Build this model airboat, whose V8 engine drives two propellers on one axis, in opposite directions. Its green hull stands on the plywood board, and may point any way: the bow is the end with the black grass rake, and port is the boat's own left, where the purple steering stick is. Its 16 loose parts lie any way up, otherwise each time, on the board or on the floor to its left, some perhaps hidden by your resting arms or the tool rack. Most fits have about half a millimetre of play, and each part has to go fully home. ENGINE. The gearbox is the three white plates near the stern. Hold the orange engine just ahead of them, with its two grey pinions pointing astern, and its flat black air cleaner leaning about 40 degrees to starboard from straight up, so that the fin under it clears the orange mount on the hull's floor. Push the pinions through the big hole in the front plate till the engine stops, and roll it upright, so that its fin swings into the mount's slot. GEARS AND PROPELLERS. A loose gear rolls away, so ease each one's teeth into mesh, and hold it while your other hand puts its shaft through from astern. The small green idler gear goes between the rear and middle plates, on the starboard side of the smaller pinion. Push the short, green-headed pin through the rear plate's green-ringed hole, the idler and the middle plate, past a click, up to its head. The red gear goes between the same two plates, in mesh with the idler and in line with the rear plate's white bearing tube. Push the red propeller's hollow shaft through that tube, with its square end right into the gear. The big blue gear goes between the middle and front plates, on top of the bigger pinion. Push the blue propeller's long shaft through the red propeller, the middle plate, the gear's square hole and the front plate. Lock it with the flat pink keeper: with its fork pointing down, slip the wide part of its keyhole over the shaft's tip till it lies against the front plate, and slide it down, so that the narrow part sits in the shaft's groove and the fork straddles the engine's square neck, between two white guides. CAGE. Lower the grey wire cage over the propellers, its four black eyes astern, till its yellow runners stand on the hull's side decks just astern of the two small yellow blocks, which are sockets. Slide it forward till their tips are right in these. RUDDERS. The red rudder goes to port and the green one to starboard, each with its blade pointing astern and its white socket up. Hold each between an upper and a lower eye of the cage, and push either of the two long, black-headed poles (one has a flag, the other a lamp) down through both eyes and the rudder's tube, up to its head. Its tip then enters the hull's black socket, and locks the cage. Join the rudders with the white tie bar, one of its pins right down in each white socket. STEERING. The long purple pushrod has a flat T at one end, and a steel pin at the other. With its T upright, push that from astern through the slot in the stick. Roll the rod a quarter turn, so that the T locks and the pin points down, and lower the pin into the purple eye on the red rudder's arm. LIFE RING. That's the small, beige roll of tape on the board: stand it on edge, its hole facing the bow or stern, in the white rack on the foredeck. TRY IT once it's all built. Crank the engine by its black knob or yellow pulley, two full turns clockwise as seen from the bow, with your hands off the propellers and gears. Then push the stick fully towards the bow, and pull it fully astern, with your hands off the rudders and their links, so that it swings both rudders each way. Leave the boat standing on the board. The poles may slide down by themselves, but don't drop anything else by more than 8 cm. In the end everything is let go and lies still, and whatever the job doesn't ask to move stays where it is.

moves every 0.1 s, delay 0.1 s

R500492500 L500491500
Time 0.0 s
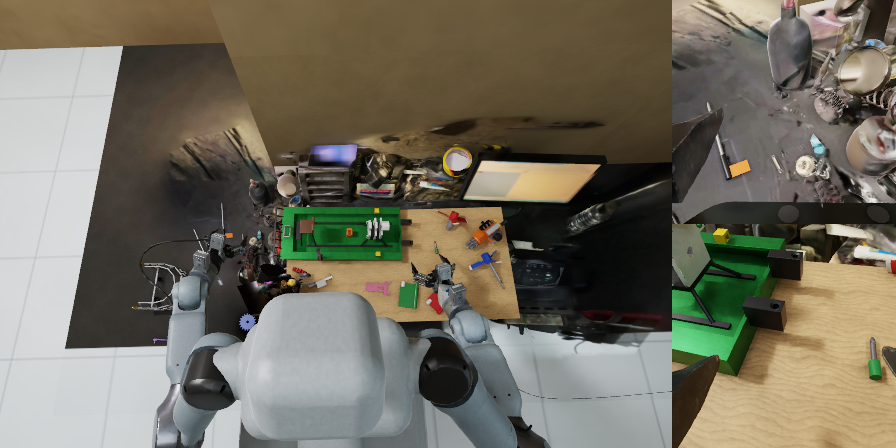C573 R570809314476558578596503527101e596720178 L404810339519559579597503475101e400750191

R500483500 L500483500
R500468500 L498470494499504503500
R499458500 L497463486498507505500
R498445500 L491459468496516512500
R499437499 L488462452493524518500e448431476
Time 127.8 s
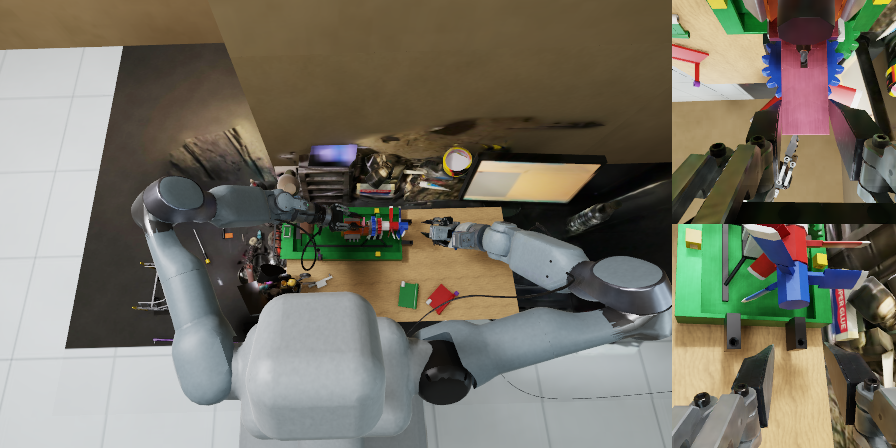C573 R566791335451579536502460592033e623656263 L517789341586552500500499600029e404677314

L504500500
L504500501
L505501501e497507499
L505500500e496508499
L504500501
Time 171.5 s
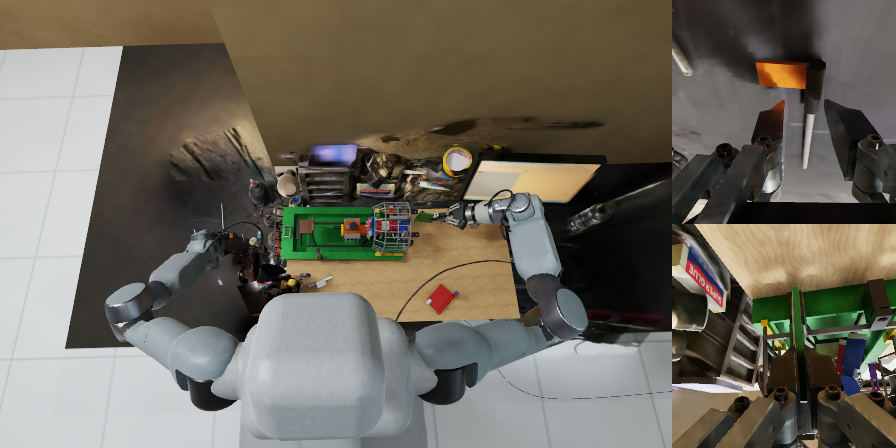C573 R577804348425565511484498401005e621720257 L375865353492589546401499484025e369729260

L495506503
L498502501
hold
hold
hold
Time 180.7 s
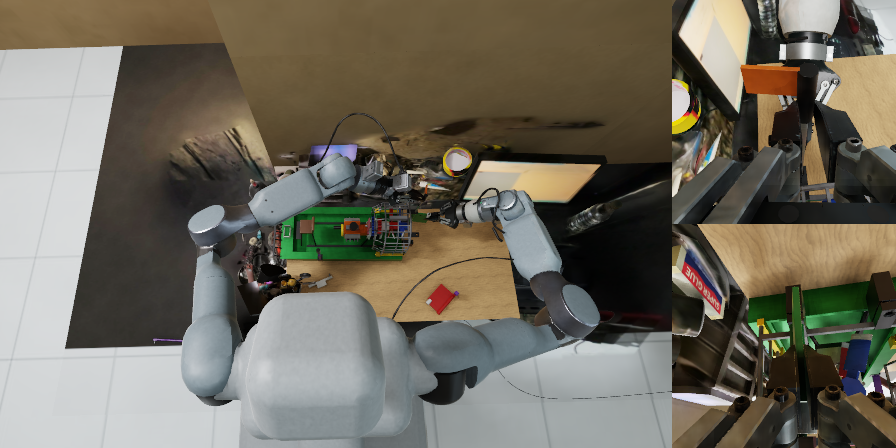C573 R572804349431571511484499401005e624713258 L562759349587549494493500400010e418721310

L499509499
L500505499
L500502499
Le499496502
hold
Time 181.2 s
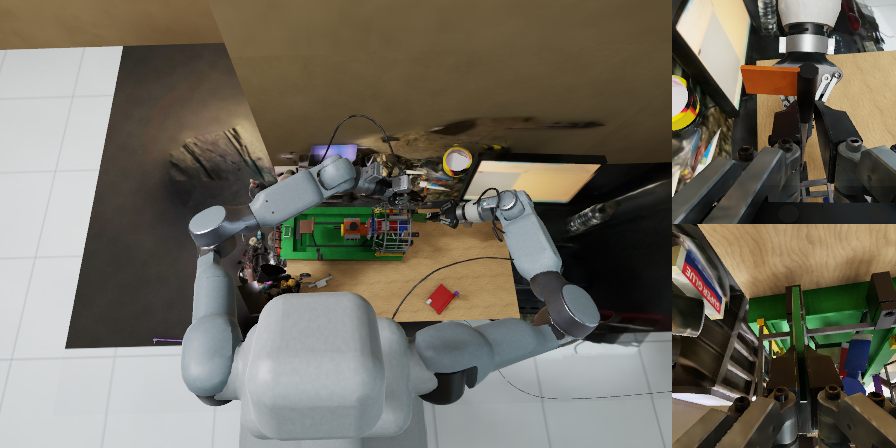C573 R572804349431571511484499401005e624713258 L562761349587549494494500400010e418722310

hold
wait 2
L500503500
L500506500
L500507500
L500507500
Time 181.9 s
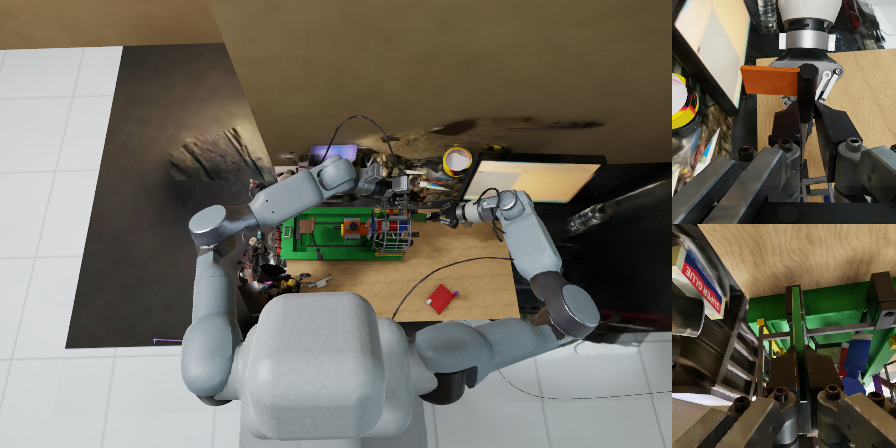C573 R572804349431571511484499401005e624713258 L562763349587550494493500400010e418721310

L501507500
L501506500
L500506500
L500507500
L500506500
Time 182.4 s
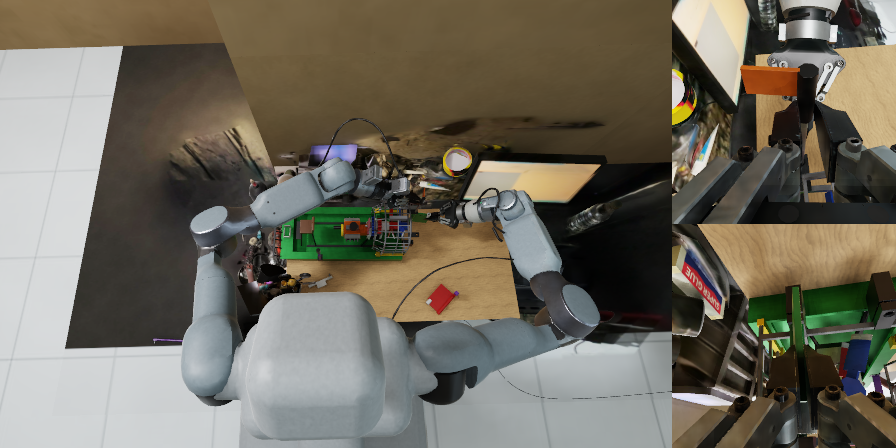C573 R572804349431571511484499401005e624713258 L562766349587550494493500400010e418722310

L501506500
L501507500
L500506500
L500506500
L500507500
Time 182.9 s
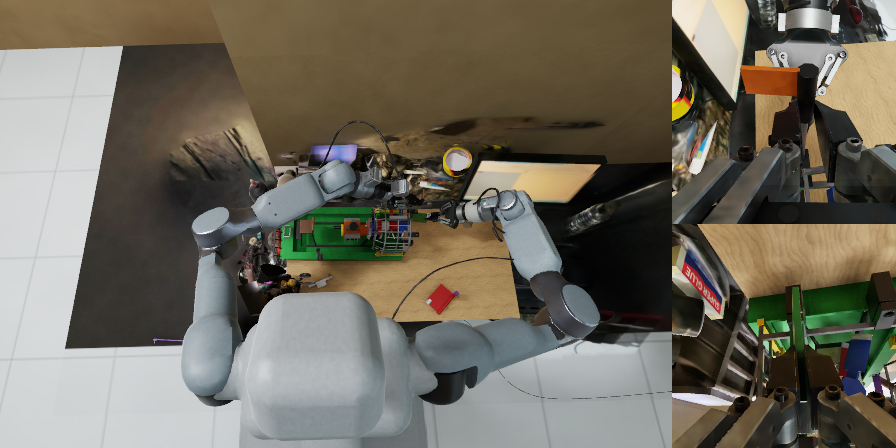C573 R572804349431571511484499401005e624713258 L562769349586550494493500400010e419723309

L500506500e500497502
L501506500e501497502
L500507500
L500506500
L500506500
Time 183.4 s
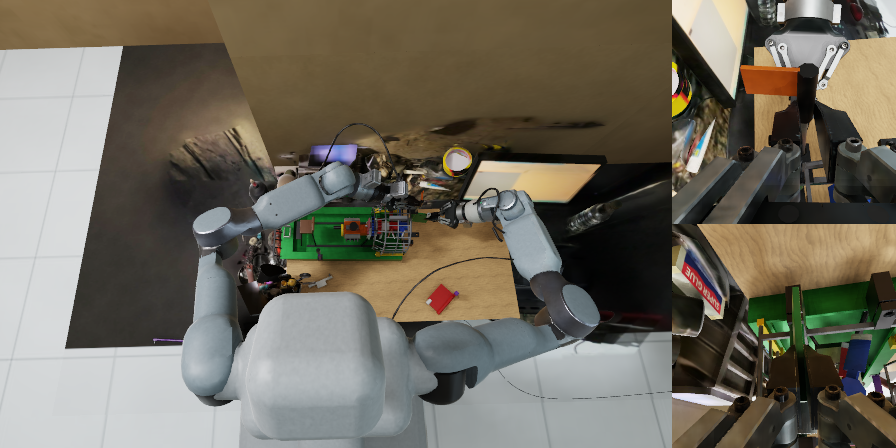C573 R572804349431571511484499401005e623713258 L562772349587550494493500400010e419723309

L501507500
L501507500
L500507500
L500508500
L500507500
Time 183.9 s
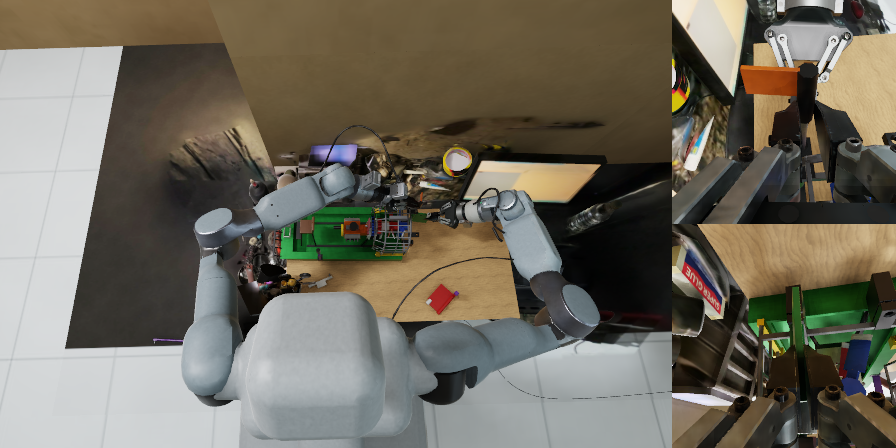C573 R572804349431571511484499401005e623713258 L562775349587550494493500400010e419724309

L501506500
L501507500
L500507500
L500507500
L501507500
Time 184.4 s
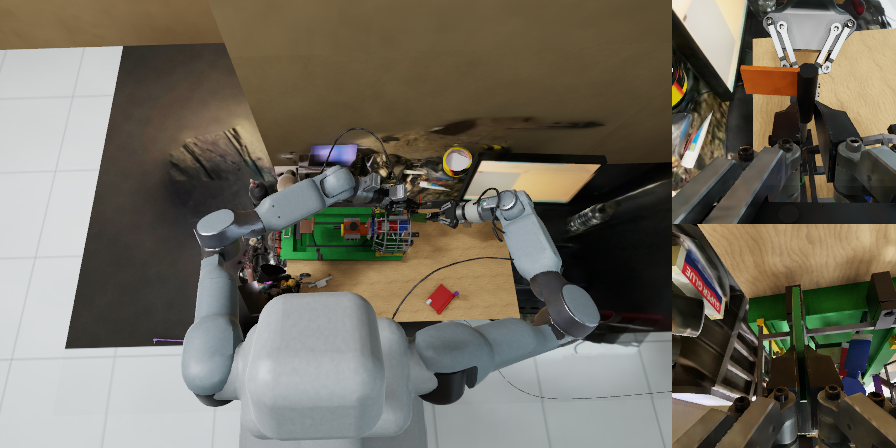C573 R572804349431571511484499401005e623713258 L562778349586550494493500400010e420725308

L501506500
L500503500
hold
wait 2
L501500500500500499514
L501500500500500499505
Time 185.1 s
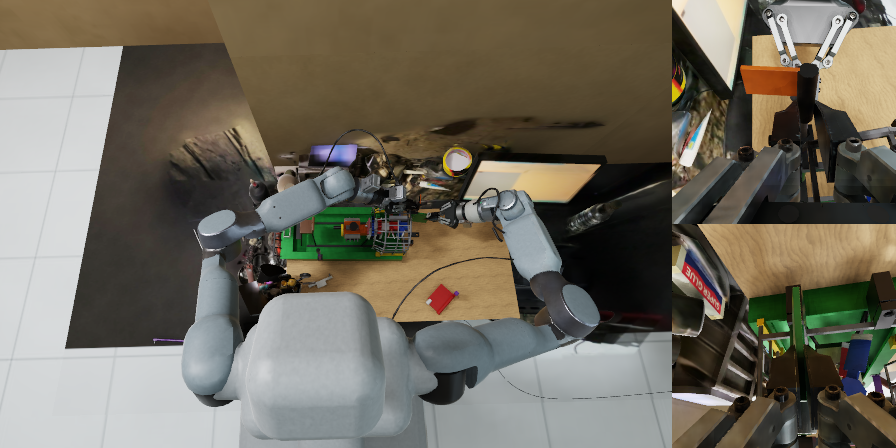C573 R572804349431571511484499401005e623713258 L562780349587550494493500400011e420726308

hold
hold
hold
hold
hold
R500501501500500500514 L494497500
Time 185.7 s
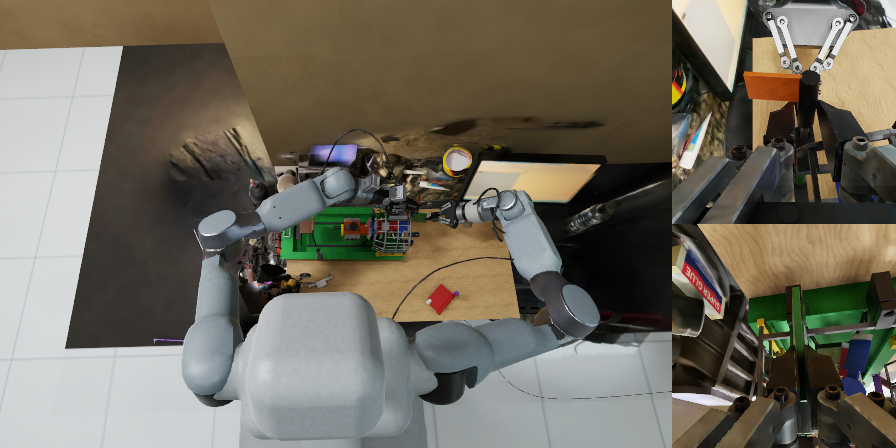C573 R572804349431571511484499401005e623713258 L562779349587549494493500400015e420726308

R499501502499500500508 L489493501
R499501504500500500505 L485490502
R501501506 L485488503
R502502505 L487488502
R502501504 L488487502
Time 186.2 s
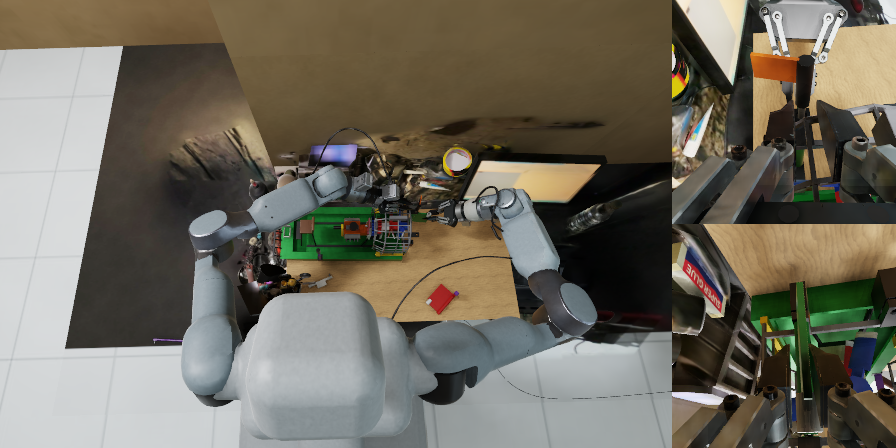C573 R571804350430571510484499401013e623713259 L556777349587550494494499400015e415725307

R502501502e500495505 L494490501
R502501501e501495504 L499493501
R503501500 L501495500
R503501500 L501496501
R503501500 L501496502
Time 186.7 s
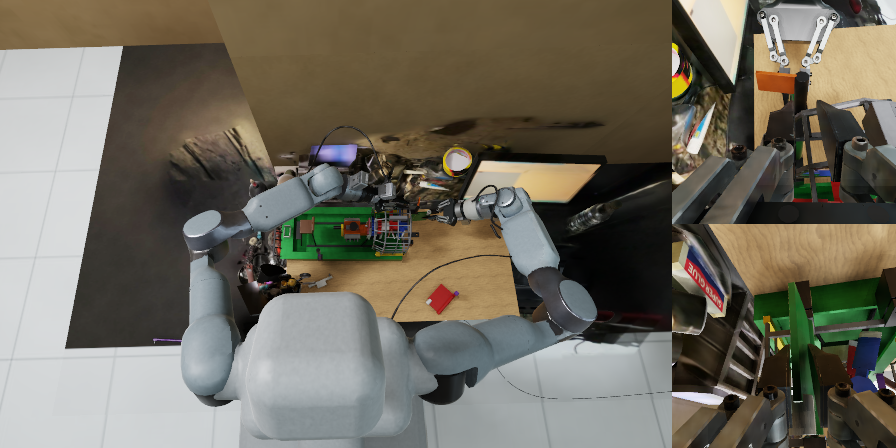C573 R571804351430571510485499401013e623713260 L553776349587550494493499400015e413724307

R502501500 L500496502
L500497501
L500498501
hold
hold
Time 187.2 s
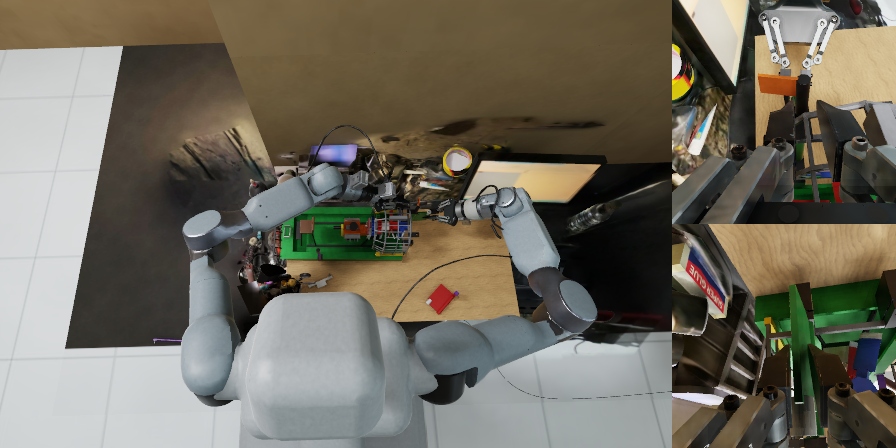C573 R571804351430571510484499401013e623713260 L554775350587549494493500400015e412724307

hold
hold
R503497500500500500540 L491498498501501502520
R506494499500500500540 L481496497502502504520
R508492499500500500540 L465491495504504507514
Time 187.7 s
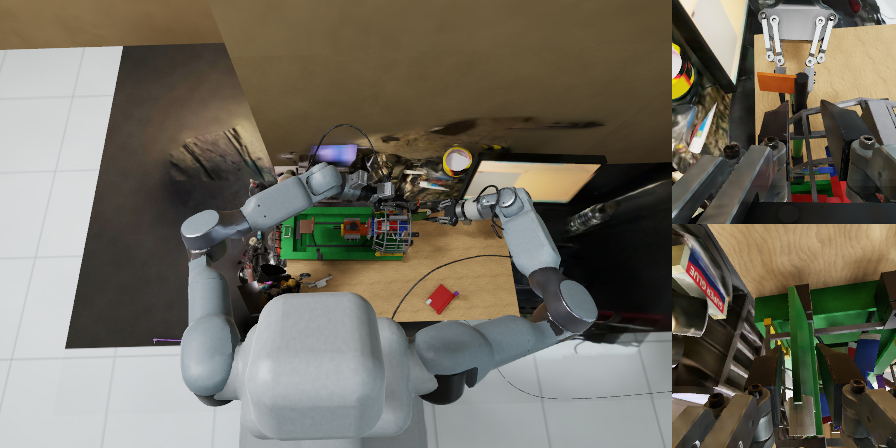C573 R572804351431571510484499401033e623712260 L551774350586551494493500400025e410722307

R507491500500500500537 L454488491506506510500
R507489501500500501525 L443483489508507512500
R509488501500500501513 L437480486509509513500e459470488
R511488501 L434479486509509513500e460470484
R511486500e505487498 L436476487508508512500
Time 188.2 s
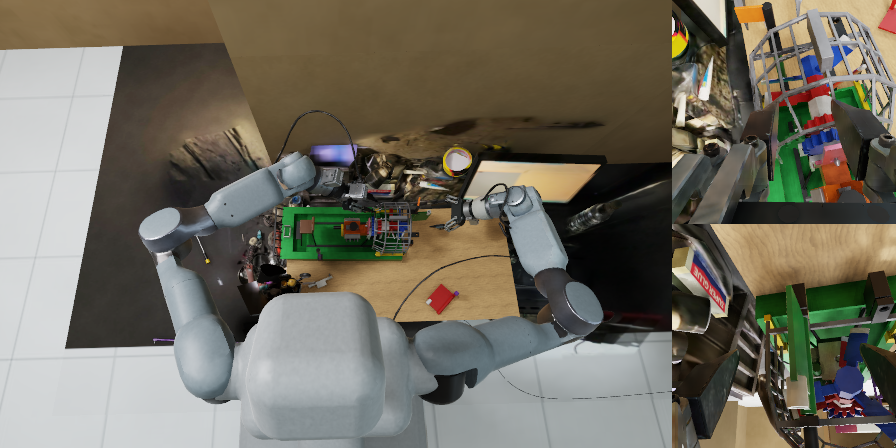C573 R577800350431571510485498401079e624709258 L522767346573568492480510403034e392708303

R509491494499506499500e509481488 L434479487509508513500
R507498487497511498500 L433483487509508514500
R500502479495513499500 L433489486509509514500
R497502477494515499500 L432492487509509514500e471482471
R498502475494516499500 L431496486508508514500e472487467
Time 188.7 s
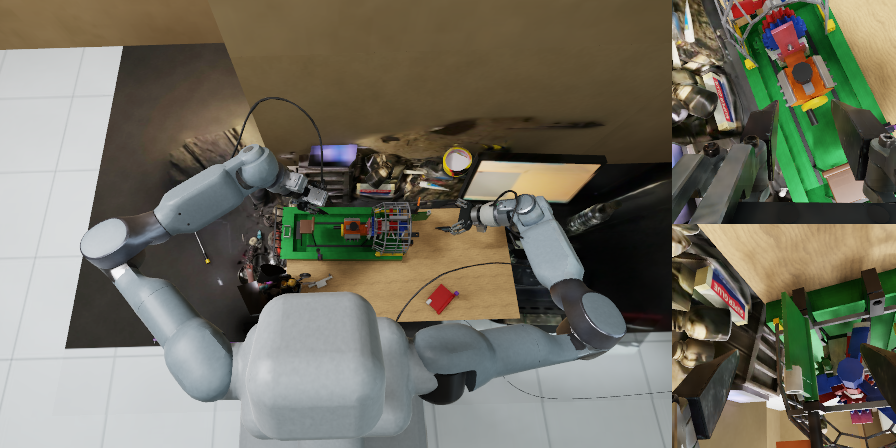C573 R582797346435573520466495406079e628699251 L486759340553585495462518409034e374692292

R497501474494516499500 L433497487508508513500
R496502477495513499500 L432499487509509514500
R495501481496510499500 L431501487509508514500
R495500484496509499500 L432500486508508514500
R496499485496509499500 L431500486508508514500
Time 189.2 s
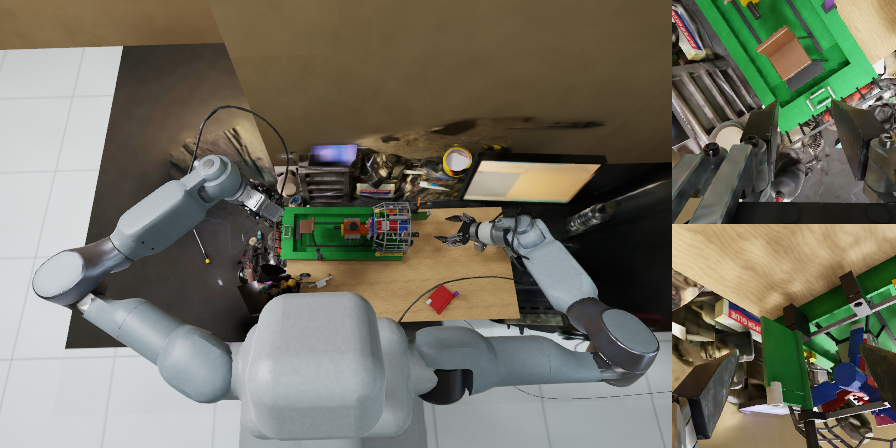C573 R583797337443577530443490419079e631685241 L449759335529596503444520420034e361685273

R496499485496509500500 L433507487508508513500
R497500484496509500500 L433514486508508513500
R499500478495516499500 L439525485507507513500
R500500471493523498500 L446532487506507511500
R498501461490526498500 L458537487504506508500
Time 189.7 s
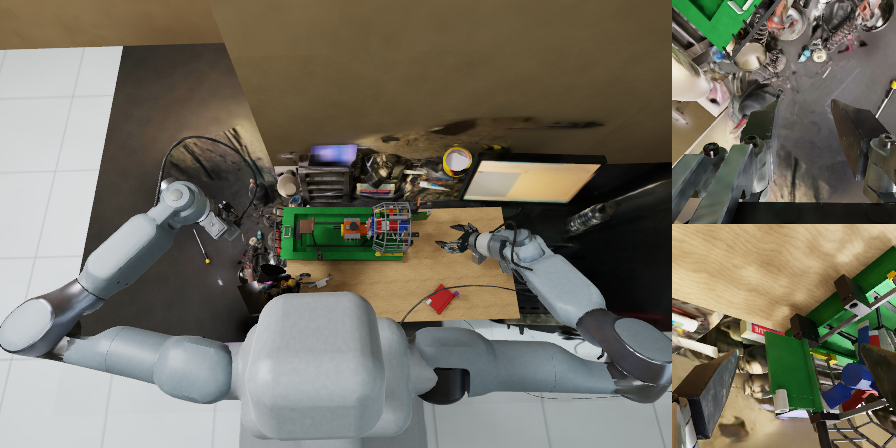C573 R585796330455580539423487438079e630674236 L414765331506598517429516432034e353684250

R495501458490528498500 L464537489503504507500
R495501457490529498500 L471535490502504506500
R494501457490529498500e493474498 L473533491502503505500
R495503460490529498500e495482501 L471536491502503506500
R494504460490529499500 L469541490502503506500
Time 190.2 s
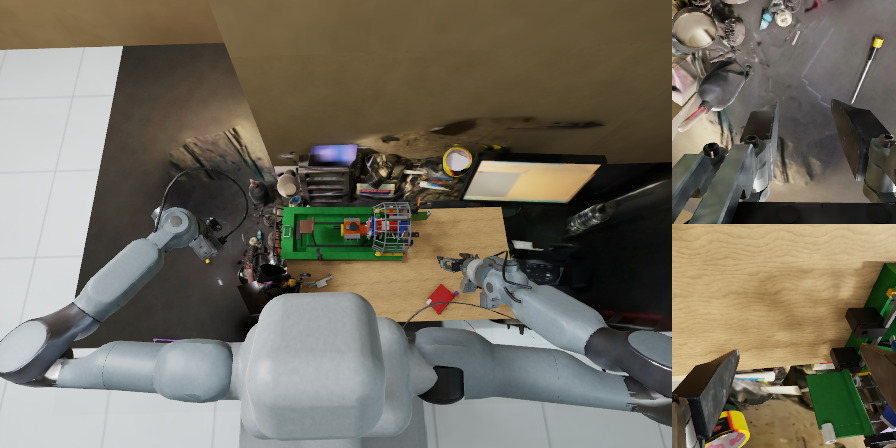C573 R588797311484589543401486492079e628659232 L395782328496597525422512439034e351685238

R495510462491529499500 L468552489503503506500
R496516462491529498500 L464560489503503507500
R496523465492527498500 L468562487501503506500
R496527467492524499500 L472559489501503505500
R497528473493519499500 L474561491501502505500
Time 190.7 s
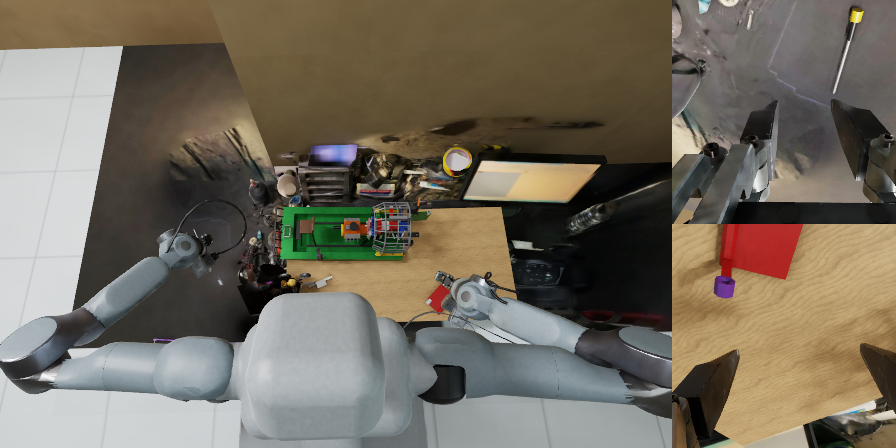C573 R589804293509595531411493546079e629664234 L380808326487594532417507445034e352687238

R498527480495515499500 L474565490501502505500
R500523485496512500500 L473568490502503505500e505528523
R500519488497509500500 L469570489501502506500e508535522
R501515492498507499500 L472564489501501506500
R499514492498506499500 L475555493502502505500
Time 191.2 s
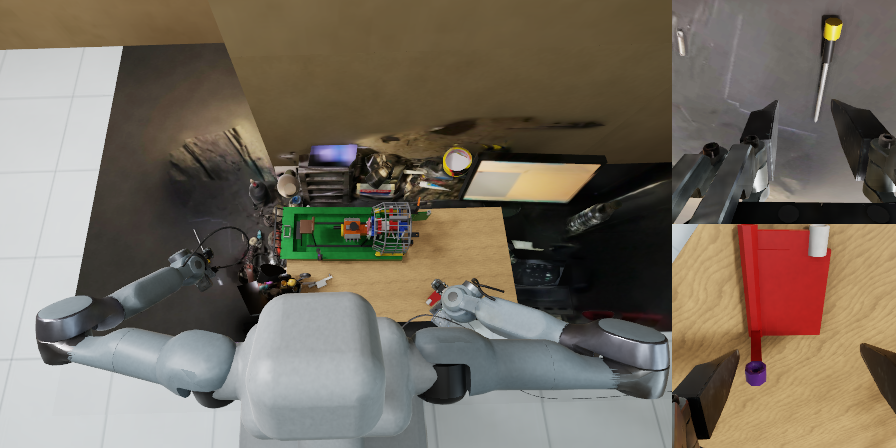C573 R589816284516596521425498566079e631678238 L368840324481591538414503449034e354698250

R500511494498505500500 L480541493501502504500
R499509494498504500500 L484530493500501503500
R500505497 L492514497
R498502497 L496505498
R499501498
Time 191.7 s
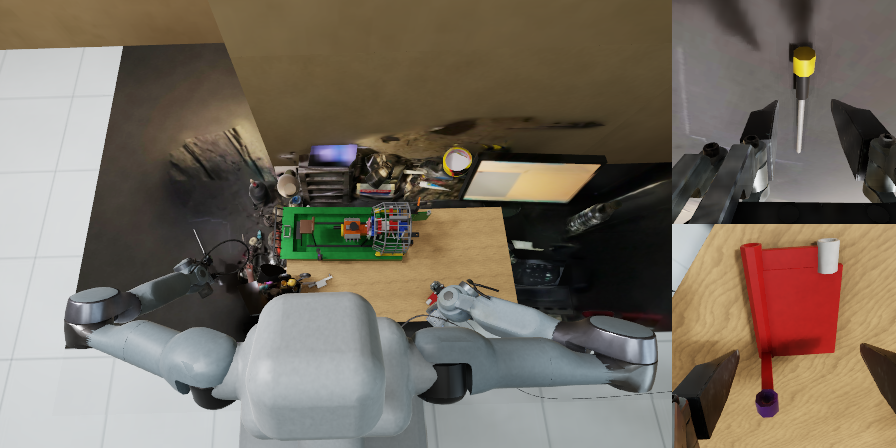C573 R589820282519597518429501571079e631683240 L361856322478589540413500451034e358708256

R499501498
hold
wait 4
R500507501
R501514501501500501500
R504520502
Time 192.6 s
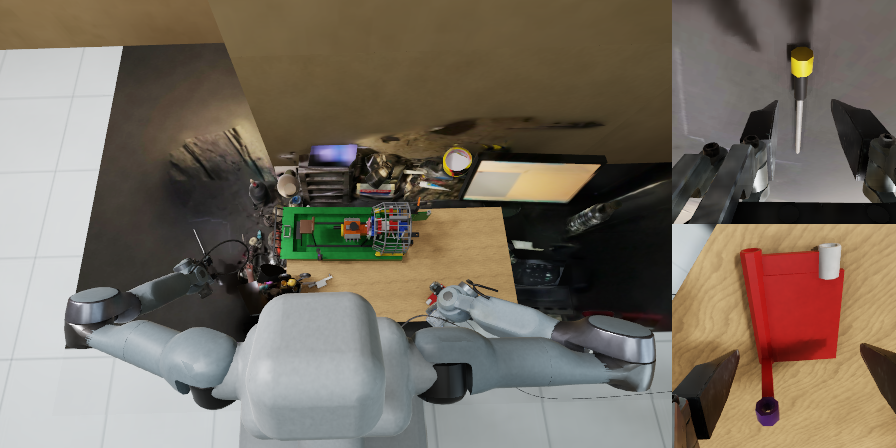C573 R589822282518597518430500571079e631685240 L361856322478589540413500451034e358708256

R507523503
R505518504
R504511502
R502505501
R501502500
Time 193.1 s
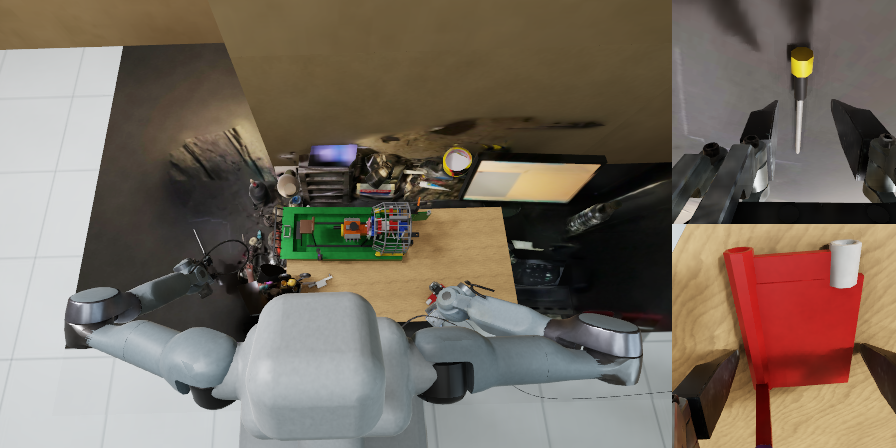C573 R591829283518597518430499571079e631690242 L361856322478589540413500451034e358708256

hold
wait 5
R501500499499499500469
R500498499499499500469
R500500500500500500500
R500500500500500500509
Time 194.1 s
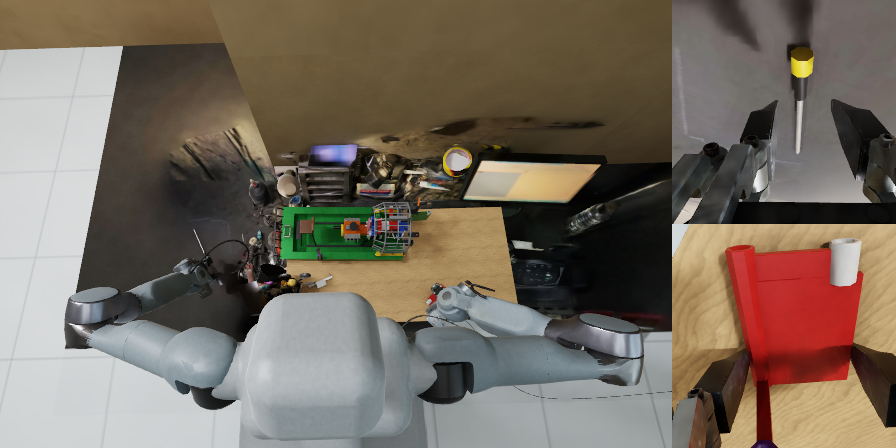C573 R591829283518597518429500571064e631690241 L361856322478589540413500451034e358708256

R500499499500500500509
R500499500500500500507
hold
R500499500500500500460
R500499500500500500460
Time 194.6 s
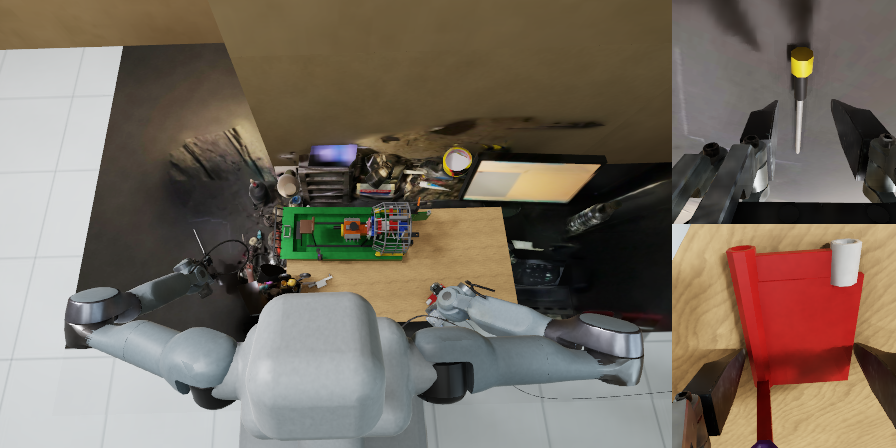C573 R591829283518597518430500571068e631690241 L361856322478589540413500451034e358708256

R500499500500500500460
R500500500500500500460
R500500500500500500460
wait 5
L499507503
L497514507
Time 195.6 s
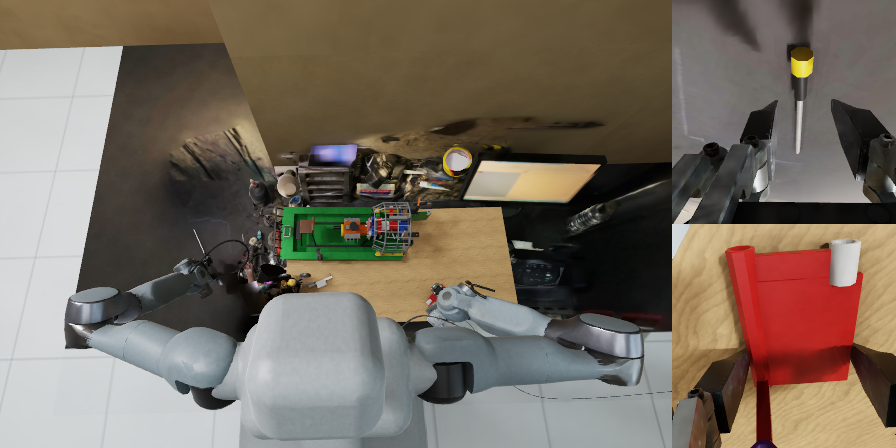C573 R591829283518597518430500571064e631690241 L361857322478589540413500451034e358709257

L494521510
L490524512
L491519509
L492511506
L495505502
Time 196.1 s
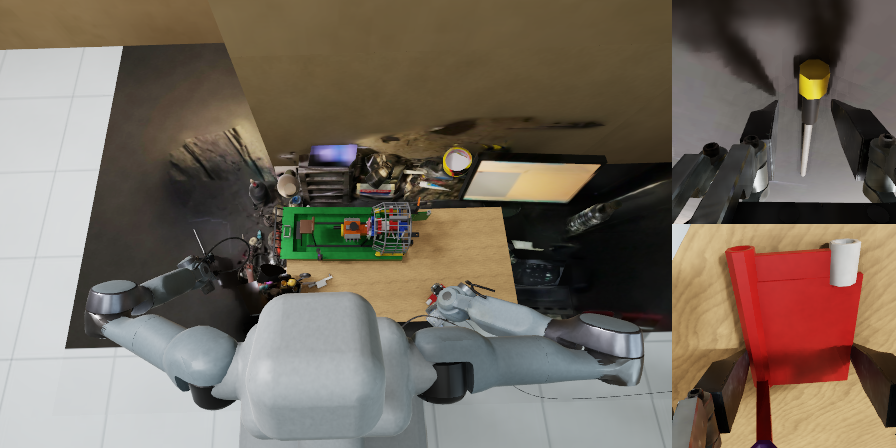C573 R591829283518597518430500571064e631690241 L359866327478589540413500452034e363716262

L498501501
hold
hold
L500500501500500500465
L500500500500500499465
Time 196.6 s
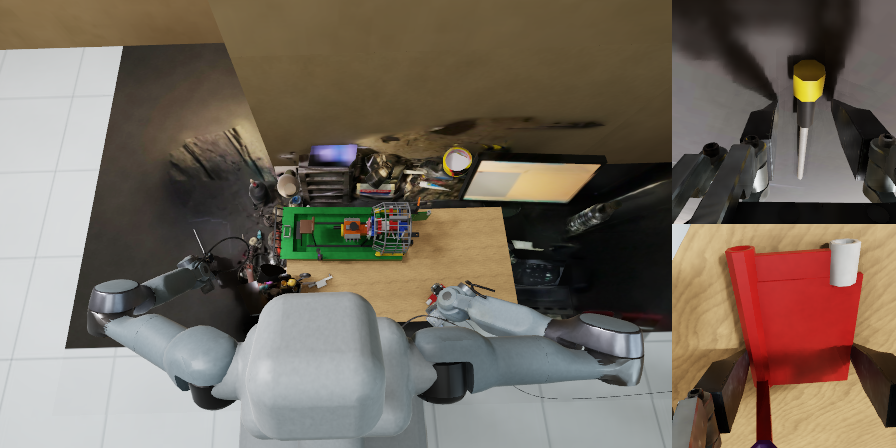C573 R591829283518597518430500571064e631690241 L358867327478589540413500451029e363717262

L500500500500500500477
L499500500500500501490
L500500500500500500490
L501500500500500500490
hold
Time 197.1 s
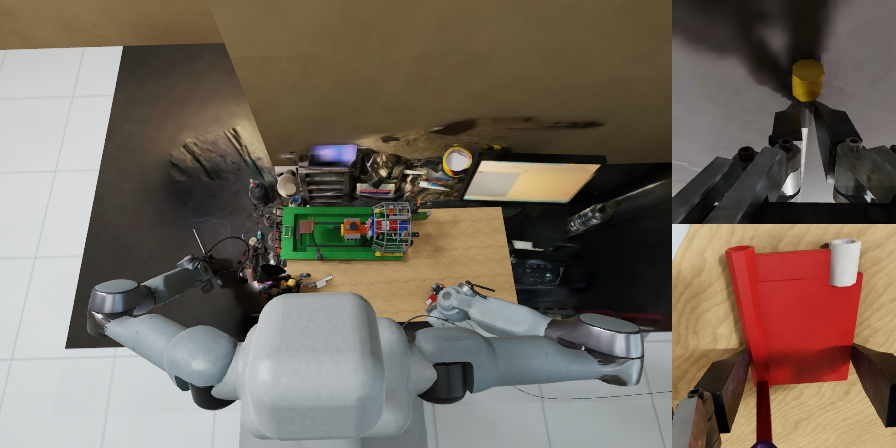C573 R591829283518597518430500571064e631689241 L358867327478589540413500451010e363717262

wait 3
R500497500 L500491500
R500493500 L500482499
R500490501 L505465502500499499490
R499488503 L512453504499498497490
R498485503 L523441509500497494490
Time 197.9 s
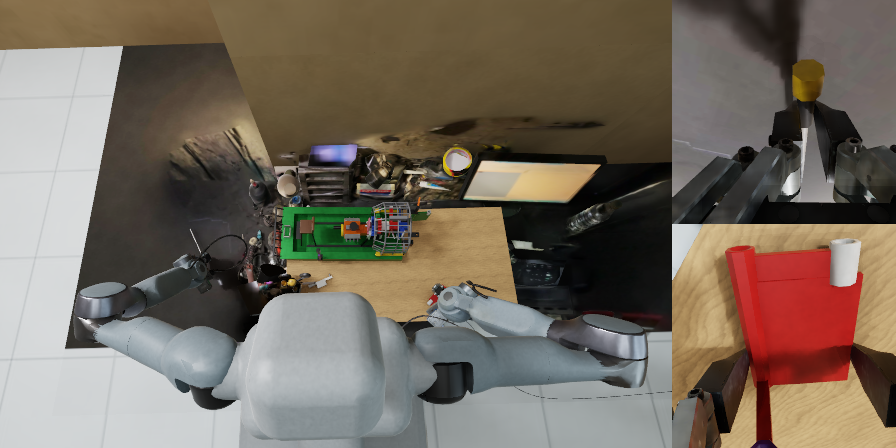C573 R591826282518597518430500571064e631687241 L358857326477589538413499450010e359710258

R498483502 L530435511500496493490
R497484504501502503490 L537434510500496492490
R497485507502505506490 L540435511500496491490e492476471
R497489512504509510490 L544437510499494490490
R496492515506513513490 L548439509499493489490
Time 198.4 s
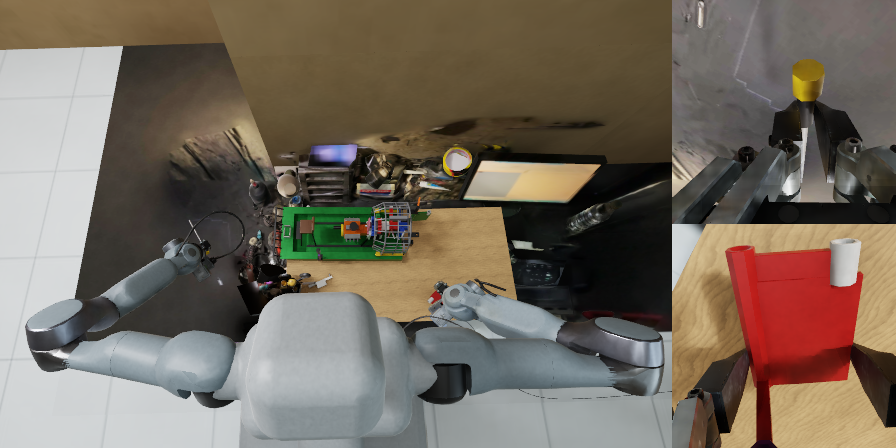C573 R589819284512598518435494575064e631679239 L372826328484593533419507442010e353694246

R498494518507517515490 L553442509499494488490
R498495519507519517490 L554445508499493488490
R498495520507520518490 L555447507499493489490
R498495520507520519490 L554447507499493489490
R498496519507520519490 L554447507499493488490
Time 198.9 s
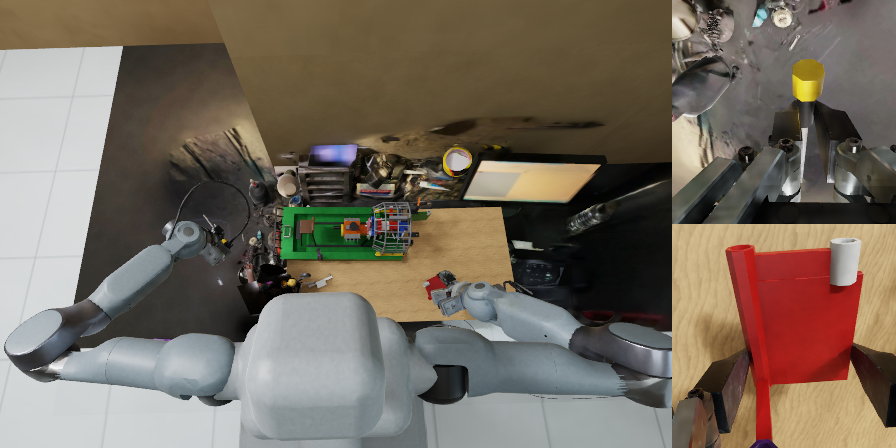C573 R584816293488594531470467589064e630670236 L398799329499596527432519429010e352690242

R499496519507520519490 L554447507499492488490
R498496518507520519490 L555449507499492489490
R499496518507521519490 L557450506499492488490
R496497517507520519490 L560455504499491486490e504511519
R496497517507519519490 L561459504498490486490e505513523
